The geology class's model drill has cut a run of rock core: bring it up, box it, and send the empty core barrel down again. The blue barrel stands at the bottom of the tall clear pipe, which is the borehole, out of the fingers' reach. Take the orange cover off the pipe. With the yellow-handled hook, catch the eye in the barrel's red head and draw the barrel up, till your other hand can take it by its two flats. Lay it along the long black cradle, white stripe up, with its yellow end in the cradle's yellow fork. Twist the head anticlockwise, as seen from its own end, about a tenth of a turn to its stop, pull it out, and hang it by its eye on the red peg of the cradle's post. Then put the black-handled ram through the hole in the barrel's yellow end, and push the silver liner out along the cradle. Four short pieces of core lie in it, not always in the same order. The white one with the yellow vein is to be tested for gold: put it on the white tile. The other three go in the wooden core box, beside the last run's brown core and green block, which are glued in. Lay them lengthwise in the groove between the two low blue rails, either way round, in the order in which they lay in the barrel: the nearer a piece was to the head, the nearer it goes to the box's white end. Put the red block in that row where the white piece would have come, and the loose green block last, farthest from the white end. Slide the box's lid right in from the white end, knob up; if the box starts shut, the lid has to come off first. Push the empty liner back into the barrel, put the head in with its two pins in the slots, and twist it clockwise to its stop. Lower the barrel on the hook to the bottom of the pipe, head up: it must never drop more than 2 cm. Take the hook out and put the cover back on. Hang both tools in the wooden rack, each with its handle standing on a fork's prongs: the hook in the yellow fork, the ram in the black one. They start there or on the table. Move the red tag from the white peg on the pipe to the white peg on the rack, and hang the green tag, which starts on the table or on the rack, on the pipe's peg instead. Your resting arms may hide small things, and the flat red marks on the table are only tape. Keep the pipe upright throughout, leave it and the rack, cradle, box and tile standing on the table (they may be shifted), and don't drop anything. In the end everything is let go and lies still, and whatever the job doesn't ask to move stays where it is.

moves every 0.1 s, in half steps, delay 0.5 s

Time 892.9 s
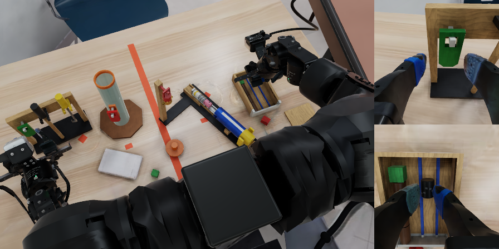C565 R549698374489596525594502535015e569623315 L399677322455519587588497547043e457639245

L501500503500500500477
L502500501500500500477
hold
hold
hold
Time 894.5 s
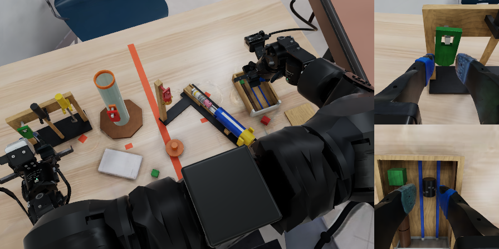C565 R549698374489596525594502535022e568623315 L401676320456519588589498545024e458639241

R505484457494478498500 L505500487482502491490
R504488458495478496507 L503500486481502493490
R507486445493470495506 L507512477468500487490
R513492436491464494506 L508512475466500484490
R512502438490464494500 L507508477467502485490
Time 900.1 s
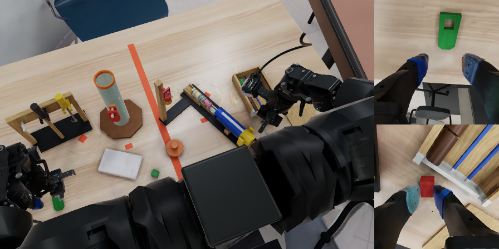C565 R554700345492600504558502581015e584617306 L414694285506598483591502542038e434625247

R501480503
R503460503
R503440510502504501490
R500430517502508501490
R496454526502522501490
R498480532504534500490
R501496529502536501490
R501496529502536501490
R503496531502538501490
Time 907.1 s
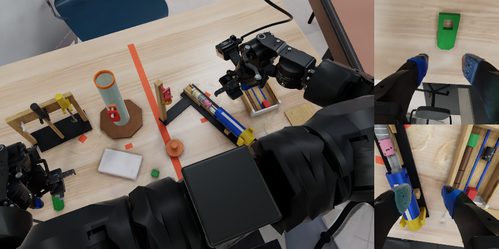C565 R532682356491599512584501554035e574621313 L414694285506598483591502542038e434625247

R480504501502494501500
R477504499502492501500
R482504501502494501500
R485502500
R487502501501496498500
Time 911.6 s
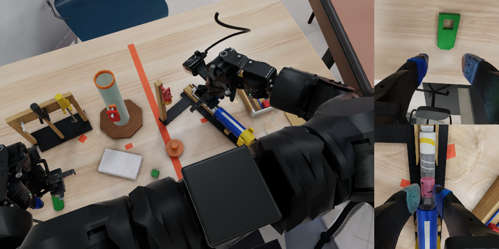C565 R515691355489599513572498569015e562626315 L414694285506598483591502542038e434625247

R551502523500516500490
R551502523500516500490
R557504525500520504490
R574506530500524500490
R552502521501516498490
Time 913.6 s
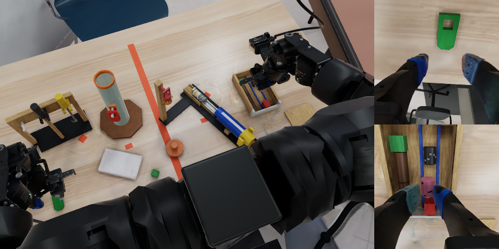C565 R552694366492598516594502535015e574622312 L414694285506598483591502542038e434625247

R498496506
R497498503
hold
hold
hold
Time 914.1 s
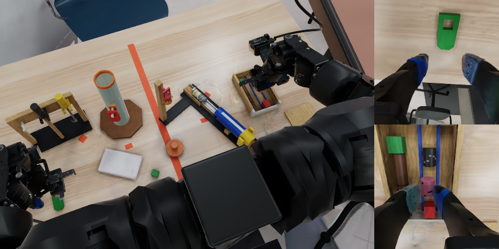C565 R552695366492598516594502535015e574622312 L414694285506598483591502542038e434625247

R499502502502502501490
R499506502
R500512500
R501514503
R501508503
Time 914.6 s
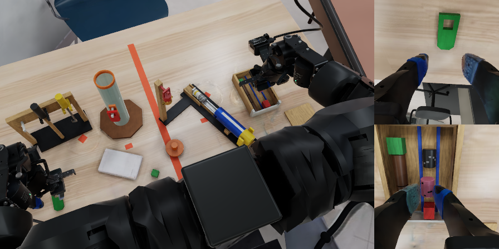C565 R552695367492598516594502535015e573623312 L414694285506598483591502542038e434625247

R501508503
R499512504
R499510504
R499508502
R501508503
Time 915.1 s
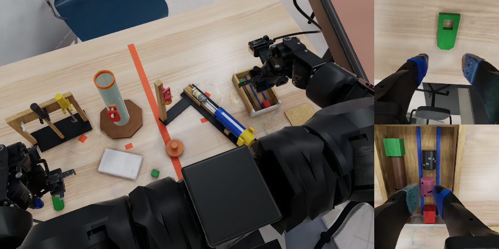C565 R552697367492598516594502534015e572624312 L414694285506598483591502542038e434625247

R499506502
hold
hold
hold
R497502501503498499506
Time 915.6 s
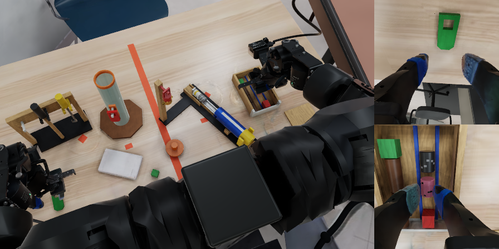C565 R552699367491598516594503534015e571624312 L414694285506598483591502542038e434625247

hold
hold
hold
hold
R498502499500500500514
R498502499500500500505
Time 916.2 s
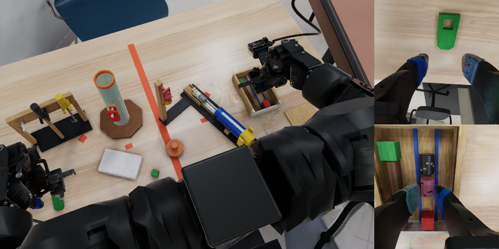C565 R552699368492598517594502534015e570624313 L414694285506598483591502542038e434625247

hold
R504498500
R504498500
hold
hold
R504490500
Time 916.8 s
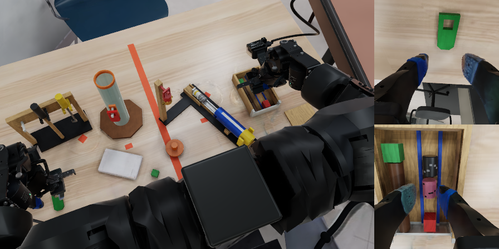C565 R551699368491598517594502535022e570625313 L414694285506598483591502542038e434625247

R507482499
R503458499
R496436499
R465448497500490500504
R437474492499482497500
R418488484496478499500
R437490490499486502500
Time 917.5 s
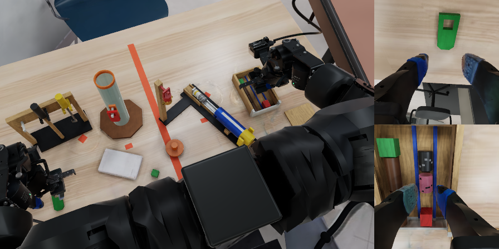C565 R553697367493598517594501535021e571624312 L414694285506598483591502542038e434625247

R445490491500486500505
R438490488498480495505
R418488484497476497500
R445492491498486499500
R454494490498488499505
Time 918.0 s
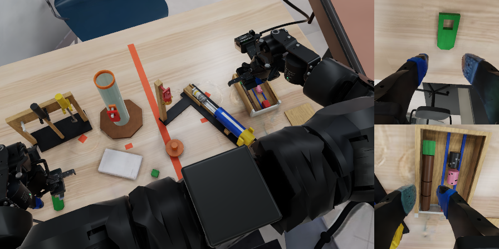C565 R542689365492599514590501543024e572623313 L414694285506598483591502542038e434625247

R452494489497484497505
R441494487497482497500
R452494491499486497500
R474496496498492499500
R479496498498494499500
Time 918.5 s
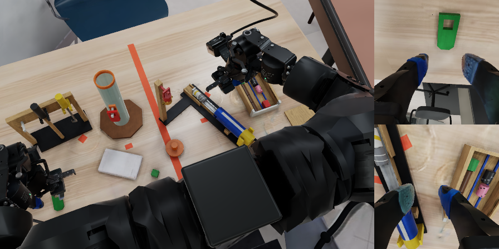C565 R528687362493599511583499556030e565624316 L414694285506598483591502542038e434625247

R480496496499494497500
R474496494500492500500
R480496496500494500500
R484496498501494498500
R482496497501494498500
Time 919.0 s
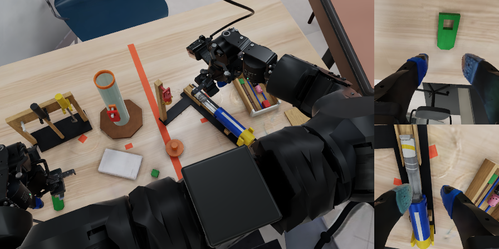C565 R518686360494599509577499564033e559625318 L414694285506598483591502542038e434625247

R482498497498494499500
R484498498
R490498498
R494498498e501492509
Re503490508
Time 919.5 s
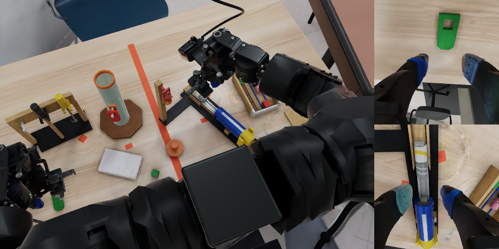C565 R514686359495599509574498567033e556625319 L414694285506598483591502542038e434625247

R502496505
R502498505
R499498504
hold
hold
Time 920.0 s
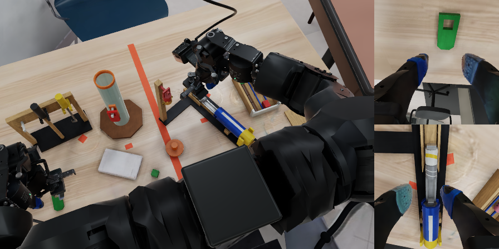C565 R511686358495600507572499569033e554624320 L414694285506598483591502542038e434625247

hold
hold
hold
R500516500497500503500
R500528500496502505500
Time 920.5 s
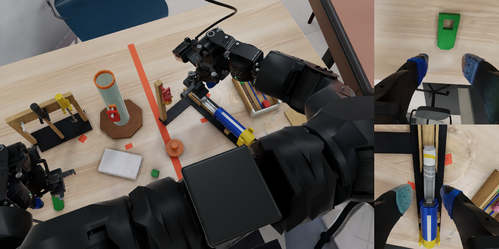C565 R511685358495600507572498569033e554623320 L414694285506598483591502542038e434625247

R501522498
R498520495
R497522497497500501500
R500522496
R502520494
R500514496
R498514495
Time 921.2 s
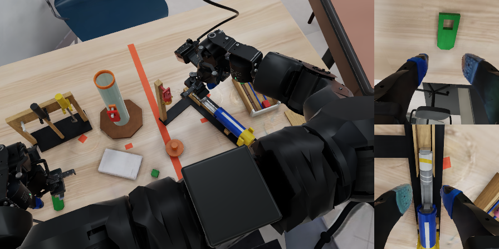C565 R512689360494600507573500568033e553624320 L414694285506598483591502542038e434625247

R498516495
R500518496
R500512494
R500506494
R500504496
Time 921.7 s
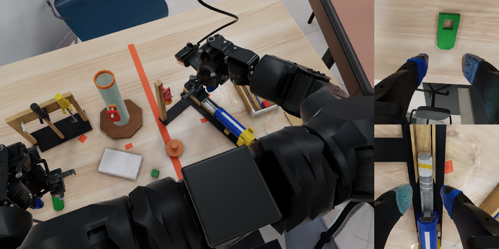C565 R511693360493600506574501567033e551625320 L414694285506598483591502542038e434625247

R499502497497500501468
R499502497497500501468
R499500497500500500482
R500500500500500500486
R503502499500500500486
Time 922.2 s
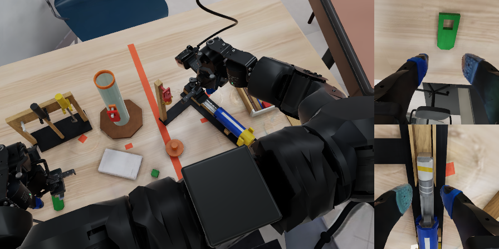C565 R511695359493600506574501567033e550625319 L414694285506598483591502542038e434625247

R503500499500500500486
hold
hold
hold
hold
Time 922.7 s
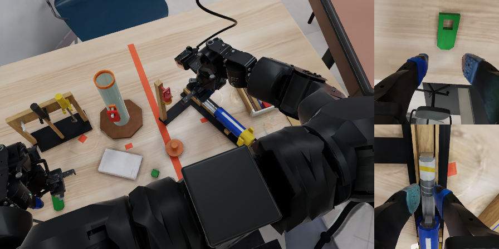C565 R511695359493600505573502568015e550625319 L414694285506598483591502542038e434625247

R501490503
R501478507
R499464508
R494456509
R505444509501504503490
R519438506501506503490
R545454507504512501490
R557474508503518503490
R565486505502518501490
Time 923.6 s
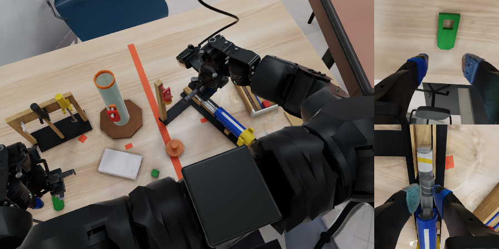C565 R513692358494600504573501568015e553624320 L414694285506598483591502542038e434625247

R567492505502518501490
R564496506501518503490
R565500509502518501490
R563508508502518501490
R562516508502518501490
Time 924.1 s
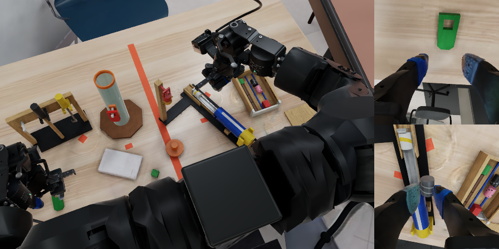C565 R523682360494600506580501560015e563622319 L414694285506598483591502542038e434625247

R564520506500518500490
R541512506500512500490
R530516506502508501490
R526520506501508503490
R529522503500508500490
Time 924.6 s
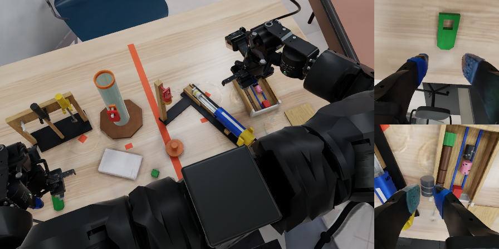C565 R539682360494600507588501548015e573620315 L414694285506598483591502542038e434625247

R524516505502508501490
R517512505
R512506503
R505506504500502500490
R499510504
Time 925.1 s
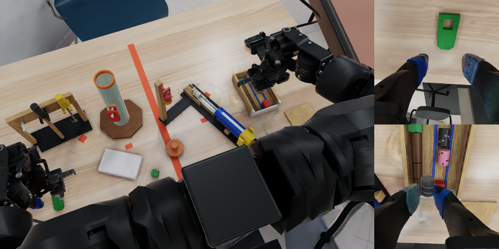C565 R550688361495600508592501538015e577619312 L414694285506598483591502542038e434625247

R495514502
R493514501
R495512502
R495508502
R493504501
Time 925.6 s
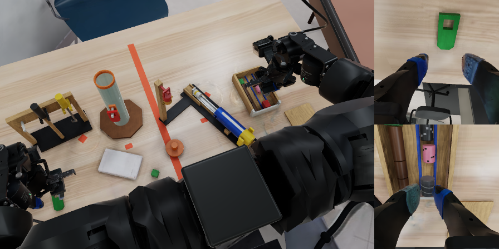C565 R555691361496600508594501535015e578620311 L414694285506598483591502542038e434625247

R495500502
R495498502
R495498502
R495498502
R497498503
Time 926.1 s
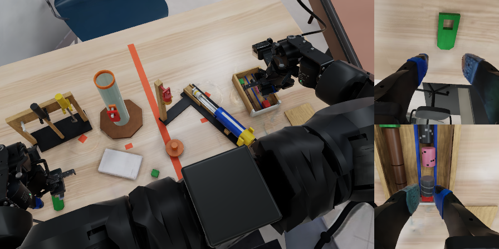C565 R555694361495600508594502534015e576621312 L414694285506598483591502542038e434625247

hold
R497502503
R494506504
R496510505
R499512504
R501508503
R499508502
R499512502
R499510502
R502508501
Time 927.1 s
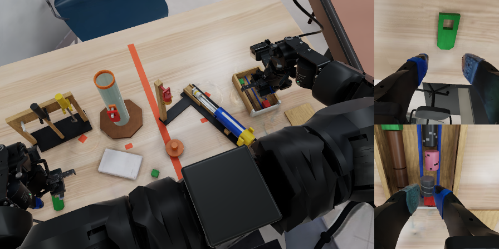C565 R553696361495600508594502535015e575622312 L414694285506598483591502542038e434625247

R501508503
R499504502
hold
hold
hold
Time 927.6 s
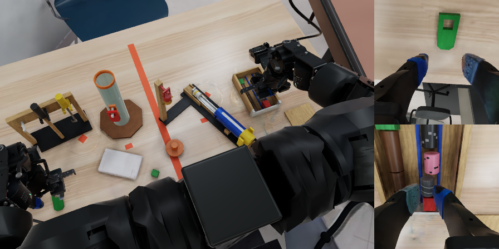C565 R554698361495600508594502535015e573623312 L414694285506598483591502542038e434625247

hold
hold
hold
hold
R500500500500502500506
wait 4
R500500500500500500514
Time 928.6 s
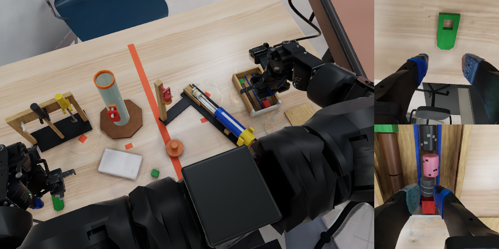C565 R553699362495600508594502535015e573623312 L414694285506598483591502542038e434625247

R500500500500500500505
hold
hold
hold
hold
hold
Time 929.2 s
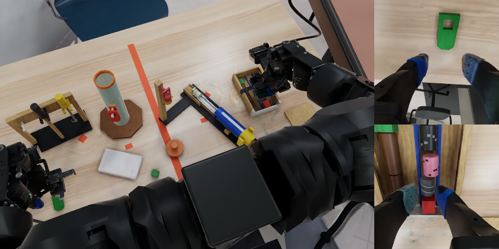C565 R553699362495600508594502535022e573623312 L414694285506598483591502542038e434625247

R503492499
R506482496
R505460498
R503444497
R472452506514494508500
R446468506524488514500
R431486500526484517504
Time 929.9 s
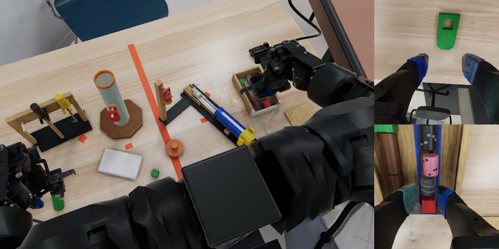C565 R554698362495600508594502535021e573622312 L414694285506598483591502542038e434625247

R433490501526484517500
R433492501527484518505
R425494498526484517500
R450498495514490512500
R452498496516490513500
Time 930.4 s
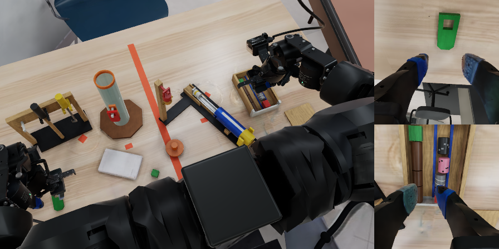C565 R547689362488598518592503539021e579620310 L414694285506598483591502542038e434625247

R445498497523486513500
R428498491526484517506
R432498492524486516506e481526482
R457500494513490510500e486520486
R467498497511492509500
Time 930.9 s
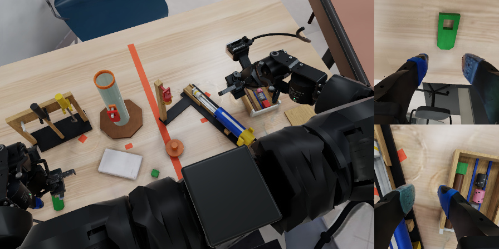C565 R532687363472589536586506550027e578623306 L414694285506598483591502542038e434625247

R468496504515492510500
R468502498511492509500
R475502497510494506500
R486502497506496502500
R487504495503496503505
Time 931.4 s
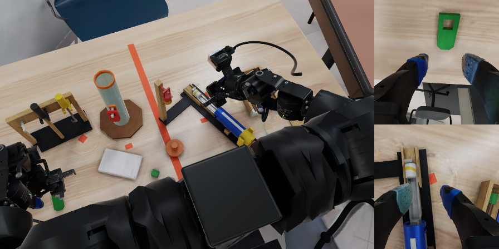C565 R517686363458577548579505561032e575628303 L414694285506598483591502542038e434625247

R486502497505496504505
R484502496505496504500
R484502496506496502500
R484502496506494502500
R488502497503496503500
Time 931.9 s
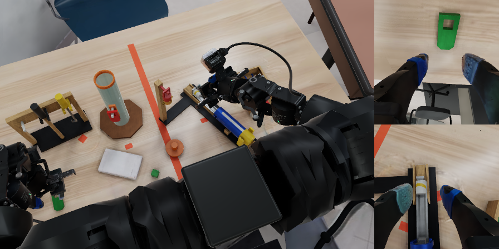C565 R511685364451569554576504564033e573629302 L414694285506598483591502542038e434625247

R494502498
hold
hold
hold
hold
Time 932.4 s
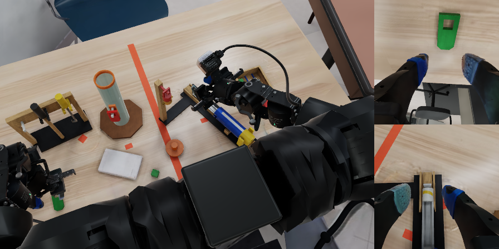C565 R508685363447565555574503567037e571631302 L414694285506598483591502542038e434625247

R498514499503498499500
R498526499
R501524498
R502520501501500498500
R501518503
R500520500
R502516501
R502510501
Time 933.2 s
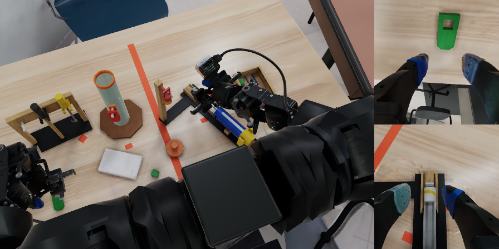C565 R507688363447564555574503568037e570632302 L414694285506598483591502542038e434625247

R500510500
R499514502
R499516502
R502510501
hold
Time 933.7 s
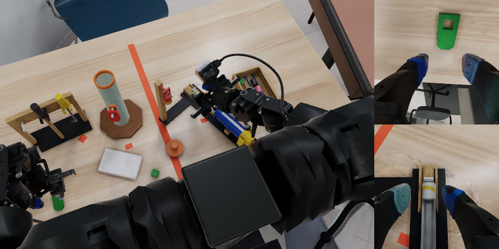C565 R507693363447564556574502568037e568633302 L414694285506598483591502542038e434625247

hold
R499500502500500500464
R499500502500498500464
R499498502500498500479
R502498501502500501486
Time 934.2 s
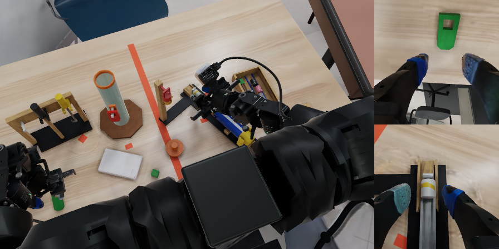C565 R507695363447564556574502568037e566633302 L414694285506598483591502542038e434625247

R502500501500500500486
R502500501501500498486
hold
hold
hold
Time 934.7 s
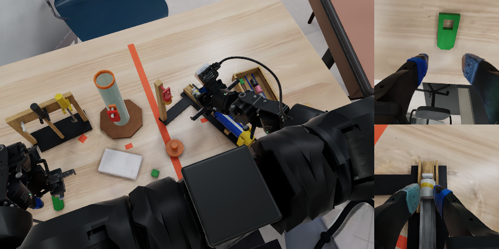C565 R507695363447564555573502568015e566633302 L414694285506598483591502542038e434625247

hold
R506492502
R512484503
R507470503
R502462501
R493446484
R491438468501496503490
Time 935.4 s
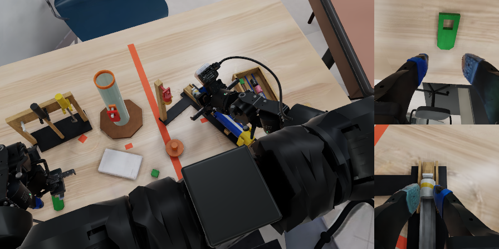C565 R507695363447564555573501569015e566633302 L414694285506598483591502542038e434625247

R484456444499490504490
R481474434499490504490
R481486425499490502490
R486492449499492502490
R482492449499492502490
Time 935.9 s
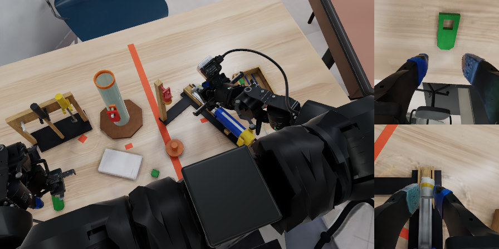C565 R508686361447564556572500569015e572631301 L414694285506598483591502542038e434625247

R476490443500490500490
R467490426497484501490
R460494432497484501490
R454496438499484502490e484518481
R447496438499484502490e478522480
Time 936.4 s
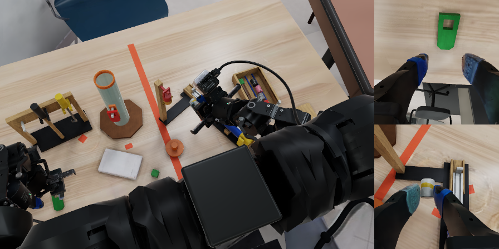C565 R505681348442564551567501574015e578629297 L414694285506598483591502542038e434625247

R465498458497490503490
R464500462499488504490
R456504454499482502490
R445506443497480501490
R447504449500482500490
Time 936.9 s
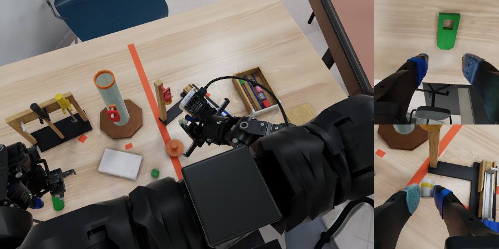C565 R496680333437564544558500582015e577631294 L414694285506598483591502542038e434625247

R446504448499482502490
R444504445499480502490
R466502467500488500490
R458510485500488500490
R443520492500484500490
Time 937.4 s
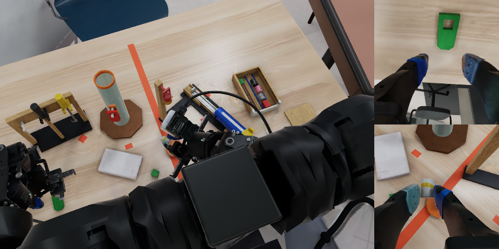C565 R486680321431564535546502589015e571634292 L414694285506598483591502542038e434625247

R431520489499482502490
R459512494499490502490
R471516503500494500490e469506496
R469522507500492500490e466506499
R468520511499494502490
